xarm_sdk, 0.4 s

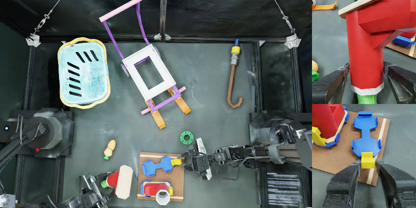R -109 -82 49, -22 84 -50, 97 26 1, 22. L -184 182 46, 46 -80 -39, -86 -50 1, 48. Camera 3 7 866, 15 2 -99, 1 -100 -1
right.set_servo_cartesian([-108.6, -81.7, 48.6, 179.3, -60.0, 105.5])
right.set_gripper_position(312)
left.set_servo_cartesian([-183.8, 182.1, 45.9, 177.9, -66.9, -57.9])
left.set_gripper_position(682)

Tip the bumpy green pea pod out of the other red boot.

right.set_servo_cartesian([-108.6, -81.6, 48.5, 179.3, -60.2, 105.5])
right.set_gripper_position(0)
left.set_servo_cartesian([-183.6, 181.9, 50.6, 179.2, -78.4, -59.1])
left.set_gripper_position(45)
